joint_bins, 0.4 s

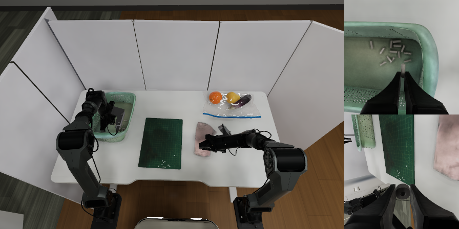R joints 1 96 -37 73 55 -47, 256 -120 121, 9 80 -60, -8 -59 -80, 21. L joints 8 108 -80 0 63 102, 373 337 129, 4 -1 -100, -99 11 -4, 5. Camera -131 -2 993, 54 3 -84, 3 -100 -2

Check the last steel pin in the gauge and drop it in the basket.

128 128 128 128 128 128 0 128 100 152 127 131 128 50
